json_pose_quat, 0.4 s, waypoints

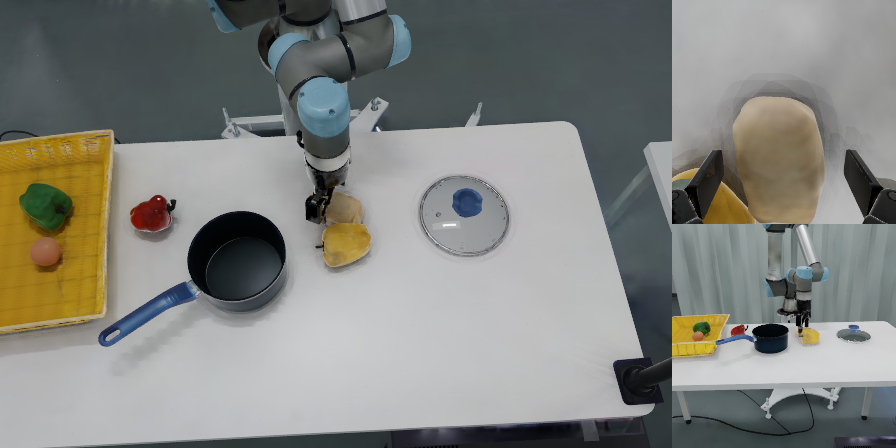R 377 259 31, 0 1 -100, -100 -5 0, 88. Camera 829 523 992, -39 -22 -90, -46 89 -2
{"arm": {"position": [0.377, 0.259, 0.031], "rotation": [0.003, -0.726, 0.688, 0.002], "gripper": 0.088}}

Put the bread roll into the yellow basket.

{"arm": {"position": [0.378, 0.258, 0.016], "rotation": [-0.003, -0.726, 0.688, 0.000], "gripper": 0.048}}
